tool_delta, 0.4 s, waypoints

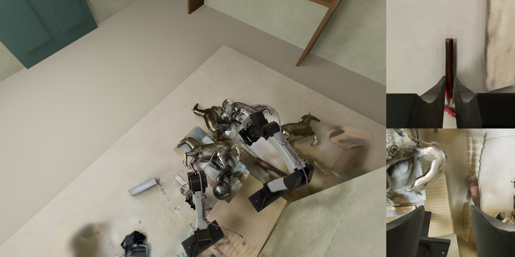R 325 1050 521, -25 90 36, 72 -7 69, 60. L 11 1488 227, -24 94 25, 70 -1 72, 10. Camera 1257, 0 87 49, 100 0 0

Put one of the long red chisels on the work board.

R500500500500500500501 L514496463502497501490
